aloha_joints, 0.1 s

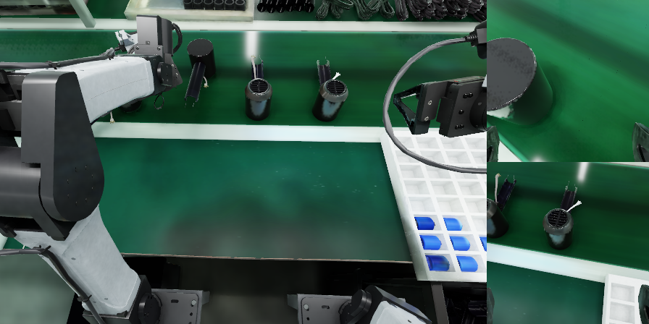R joints -26 67 68 -46 -30 -26, 322 -269 282, 77 17 -61, 21 -98 0, 98. L joints -2 114 79 -13 -32 -24, 510 273 116, 58 51 -64, 60 -79 -9, 90. Camera 55 5 571, 45 3 -89, 3 -100 -1
[-0.033, 1.995, 1.377, -0.228, -0.560, -0.422, 0.92, -0.461, 1.173, 1.185, -0.794, -0.517, -0.460, 0.99]

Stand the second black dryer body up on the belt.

[-0.111, 2.134, 1.541, -0.404, -0.856, -0.804, 0.91, -0.461, 1.173, 1.185, -0.794, -0.517, -0.460, 1.00]
